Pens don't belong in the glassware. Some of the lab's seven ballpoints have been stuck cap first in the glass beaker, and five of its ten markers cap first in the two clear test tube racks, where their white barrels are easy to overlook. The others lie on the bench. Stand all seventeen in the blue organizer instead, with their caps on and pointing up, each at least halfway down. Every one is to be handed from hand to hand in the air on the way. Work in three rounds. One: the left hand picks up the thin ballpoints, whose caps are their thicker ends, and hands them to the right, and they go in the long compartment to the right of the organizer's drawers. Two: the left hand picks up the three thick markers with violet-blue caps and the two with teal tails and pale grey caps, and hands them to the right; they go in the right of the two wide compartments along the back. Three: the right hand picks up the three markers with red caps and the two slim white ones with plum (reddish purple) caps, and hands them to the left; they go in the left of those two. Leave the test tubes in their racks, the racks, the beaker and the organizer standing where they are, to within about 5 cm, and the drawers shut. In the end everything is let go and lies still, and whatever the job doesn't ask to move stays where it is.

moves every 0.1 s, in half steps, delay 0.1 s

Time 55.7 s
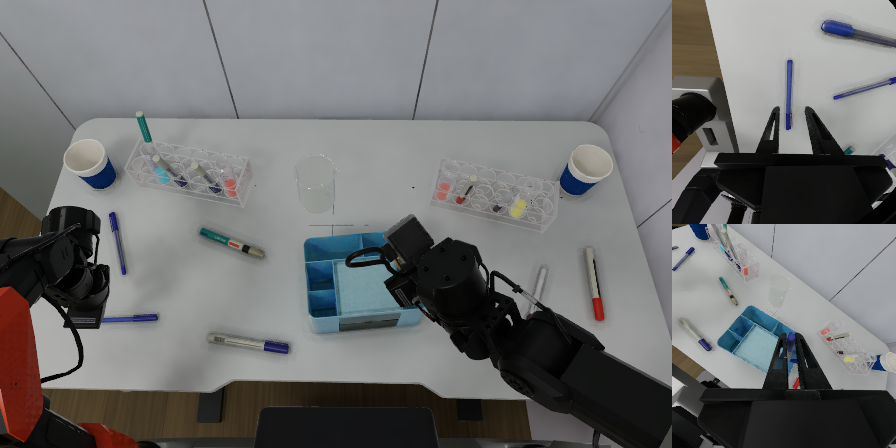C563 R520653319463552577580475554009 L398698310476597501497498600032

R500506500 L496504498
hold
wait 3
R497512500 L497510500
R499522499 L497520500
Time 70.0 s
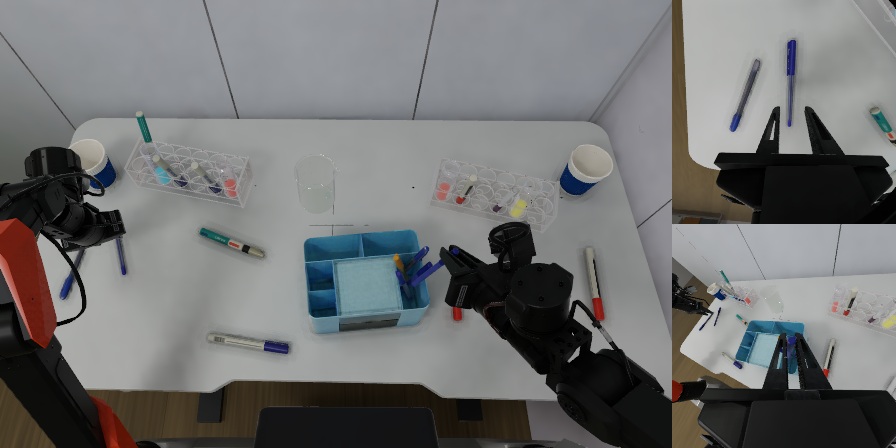C563 R537657318457540581590529533009 L393702345492596526594498534032

R492582497 L499550501
R492578497 L499534501
R492574497 L500524500
R492564497 L499512499500502500468
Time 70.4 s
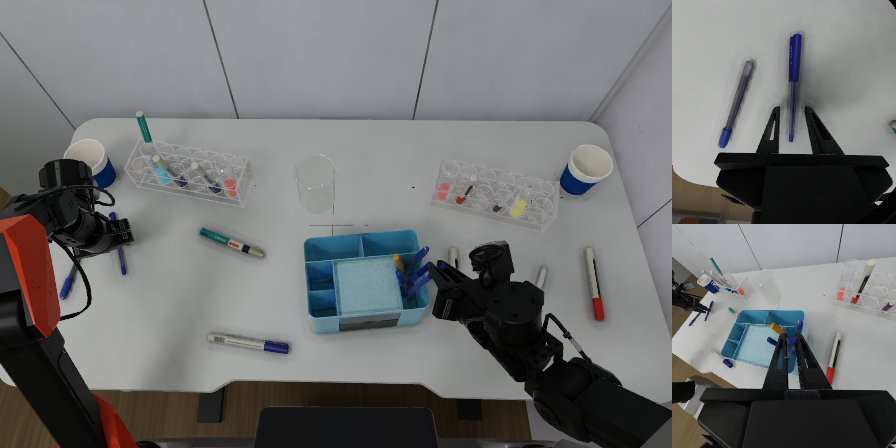C563 R535672318458541581590529533009 L393712346493597525594498534032

R494556497 L499504499500502500468
R497540497 L503504497499500499483
R497530497 L504504499499500499494
R499516499 L504504499499500499494
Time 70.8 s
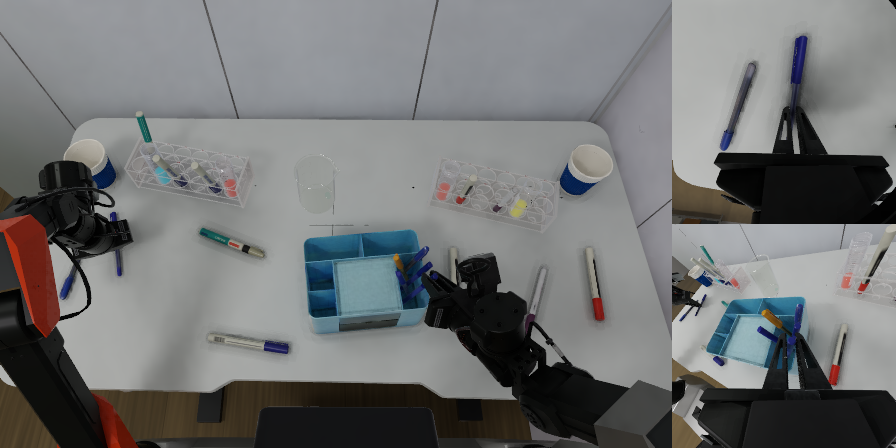C563 R534681318458542581590529533009 L392712346491596525594499534007

R499508499 L504504499499502499494
R500504500500500500514 L504486499
R499502501500500500512 L506470497501502499494
R500504500499500499508 L521448496509510497494
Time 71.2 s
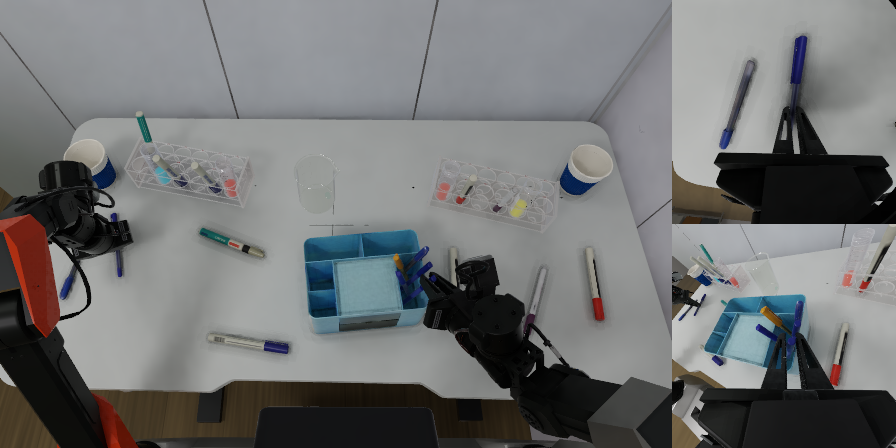C563 R534682318458541581590529533015 L393712345492597524594499534007

R500504500 L534430498517516498494
L533438499518514499494
L543450493517514498494
L555458489517518498494
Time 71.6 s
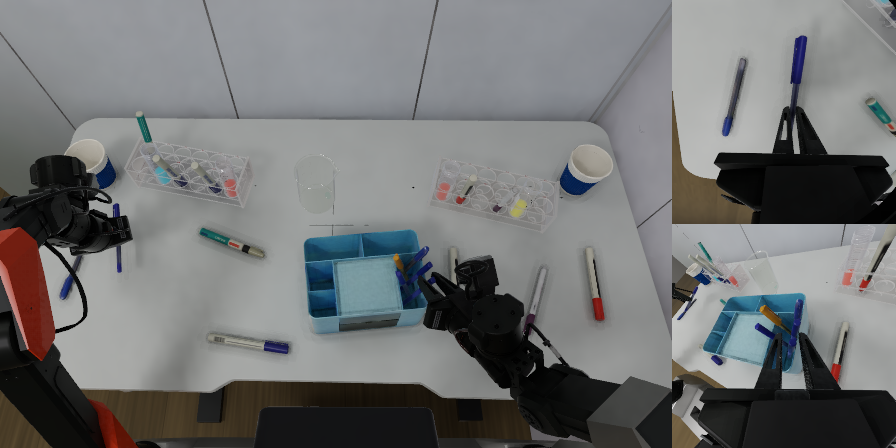C563 R534682318458542580590528533019 L397703344496595532596495527007

L561454486518520496494
R503490494 L563452487521520496494
R507482487 L564456486520520498494
R507470485 L565460485520520498494
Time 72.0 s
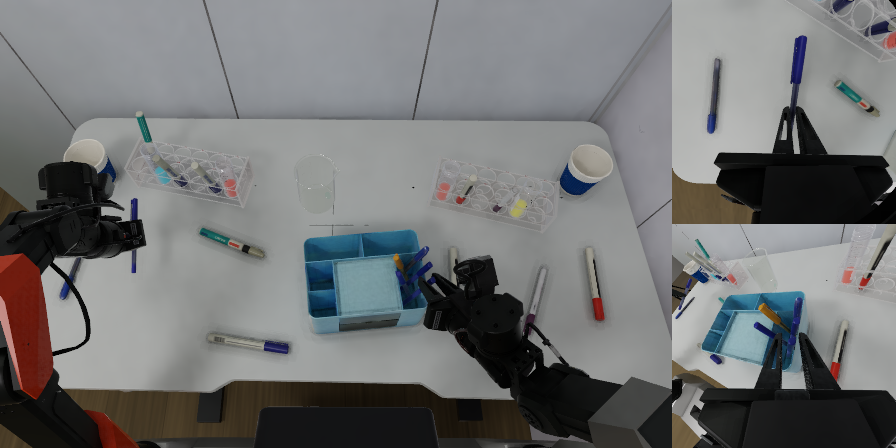C563 R535682317458543580590528532019 L409695342504590543599489513007

R496456487500494506500 L567460486520520498494
R485446490497488508500 L567458483521520496494
R483438494497486511500 L567458483520522495494
R473442506496484510500 L567458483520520495494
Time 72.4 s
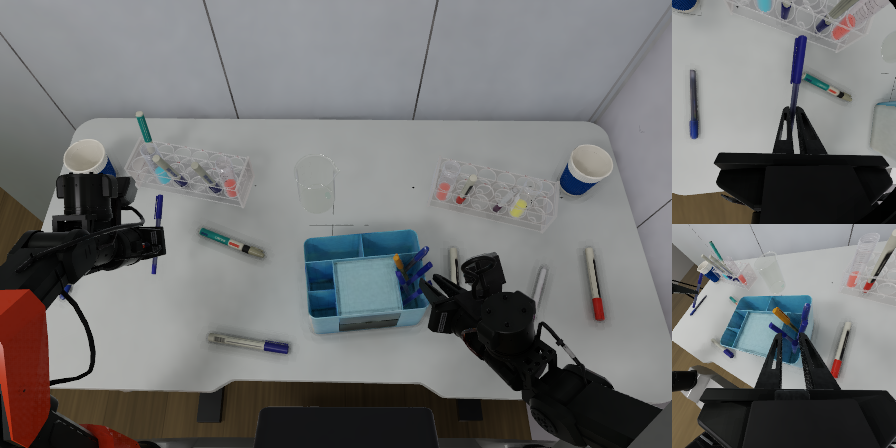C563 R533675314452544576588531537019 L422688339513584553599486498007

R461446517494482511500 L568458485521520496494
R456452523494480511500 L567460483518520496494
R454460524491480511511 L567460483518520496494
R454462527490480510511 L567458483520520495494
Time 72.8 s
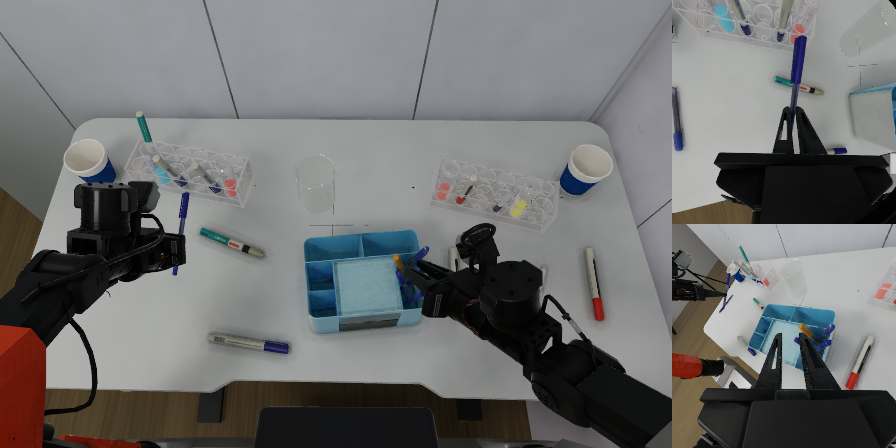C563 R525665316439543566579540547022 L435682336523577560597485483007

R454464527491480508507 L566460482520520495494
R453464529493480510500 L566458482520520495494
R450464529493478510500 L568458482520520495494
R454464530493480510500 L567460483520520495494
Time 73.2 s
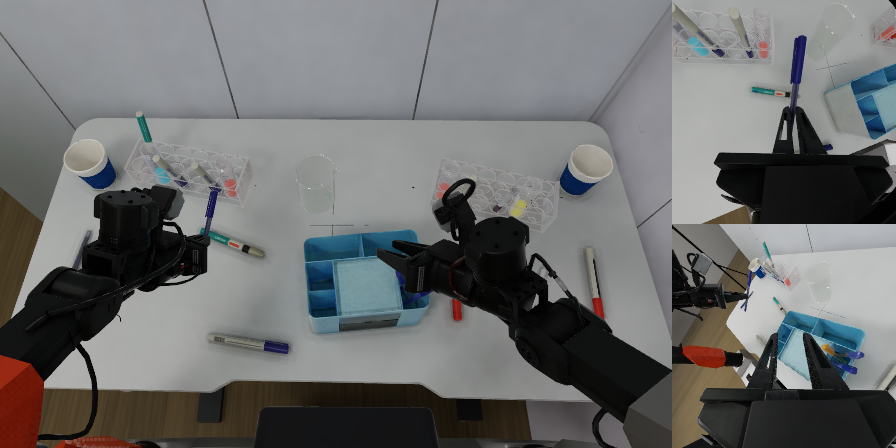C563 R515658321426543552567549555030 L447675333534568565593484468007

R454464530493480510500 L566460482520520495494
R453462529493480510500 L567458480520520495494
R454464527491480508500 L566458482520518495494
R456466526491480508500 L561460483520518495494
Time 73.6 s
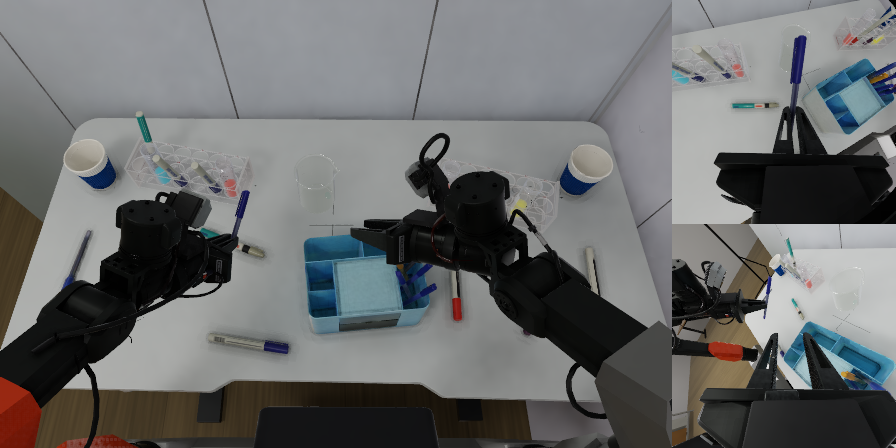C563 R506651325416540538555557561030 L460668330545559567588486454007

R461468526493484510500 L556466483517516495494
R467474523494486508500 L546470484513514496494
R474480516496488504500 L537474487511512497494
R480484514497492503500 L528474492511508497494
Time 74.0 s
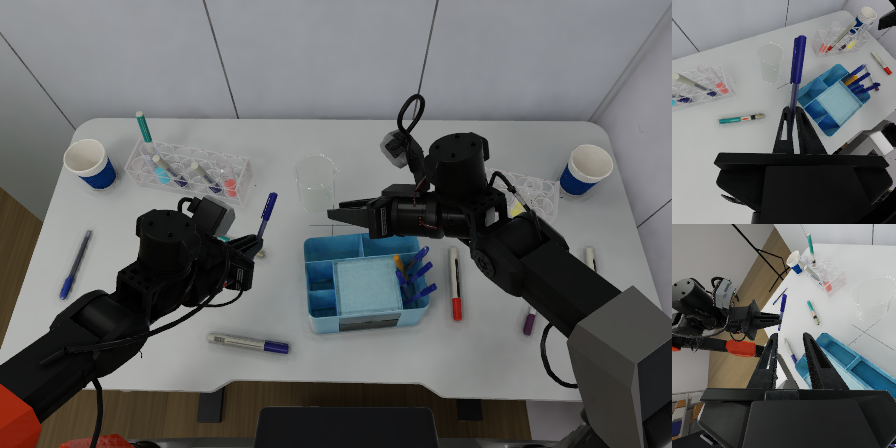C563 R498646329411537525544563564030 L470664327553552567582488444007

R483486511498494504500 L526476495510506496494
R486488508498494504500 L521478496509506497494
R490492507497494503500 L518480496507506499494
R490492507497494503500 L516480496507504499494
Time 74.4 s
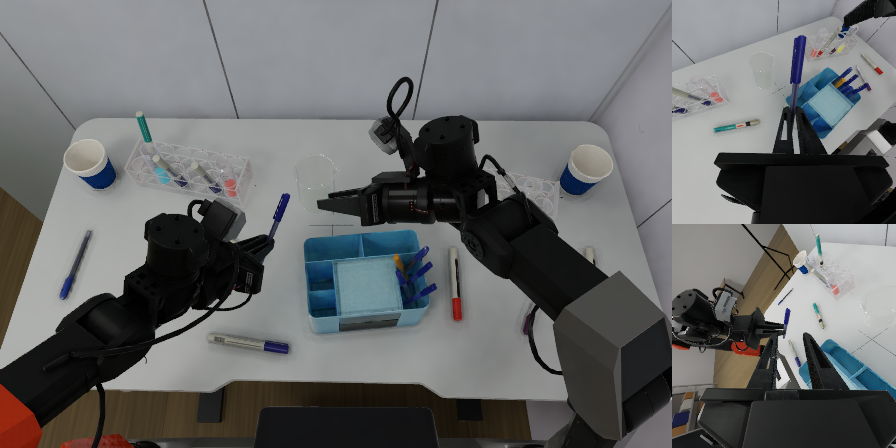C563 R495643331409535520540565565030 L474661325556549567580490440007

R491490505 L516482496507504499495
R491492505499496501500 L516484496506504497495
R493492504 L514484498506504497494
R496496504 L510488499
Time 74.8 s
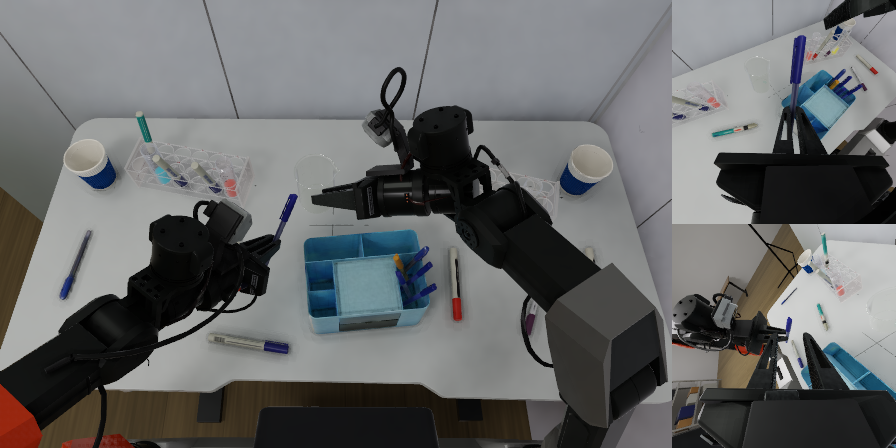C563 R493642332408535517537566565030 L477660325558547566578491438007

L506488500
L503490500
L501490501
L501490501
L501490501
L501492499
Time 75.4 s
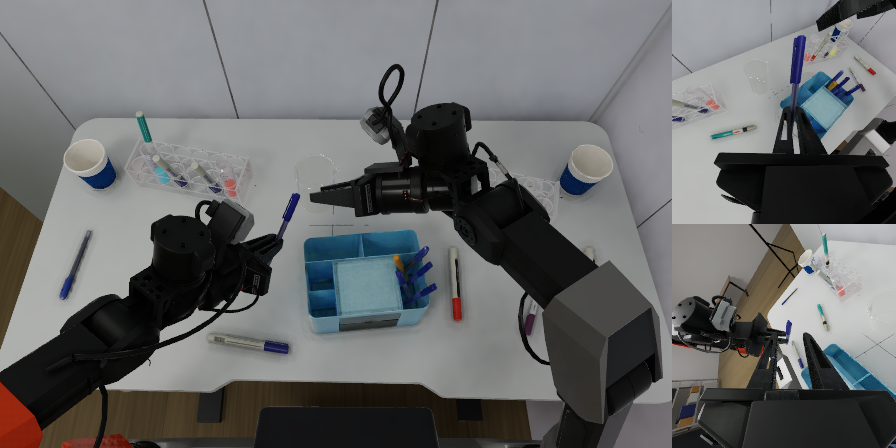C563 R493642332408535517537566565030 L477659325559546567577491437007

L501496499
L500498500
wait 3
R493504498500500503500
R486508497
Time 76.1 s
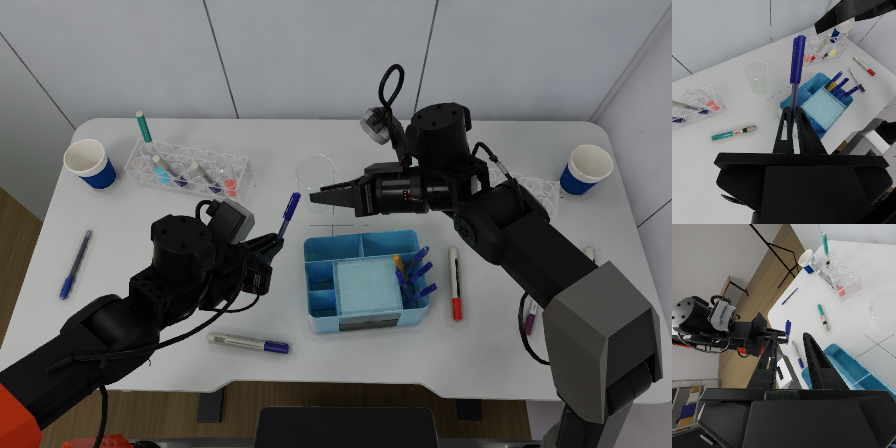C563 R492642332408534517536566565030 L478658325559545567577491437007

R472518497
R459520498501502501500
R459524500
R463522499
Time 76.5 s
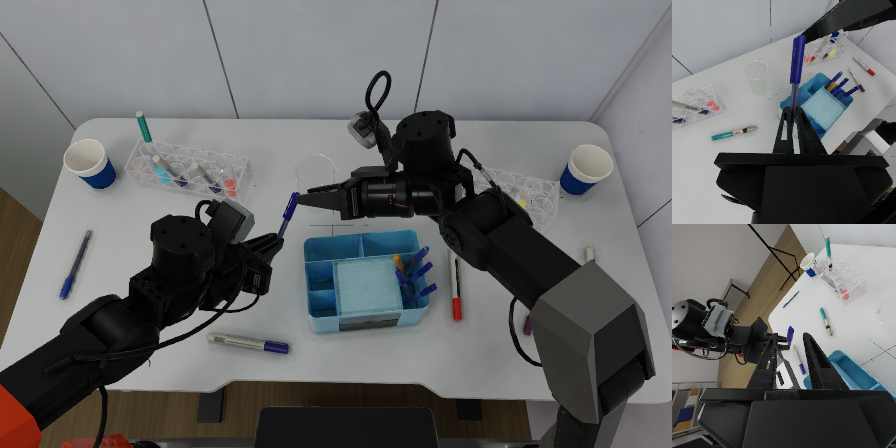C563 R487644332407532518536566566030 L478658325559545567577491437007

R474514502
R480508502
R491502503501500501470
R496500501501500501470
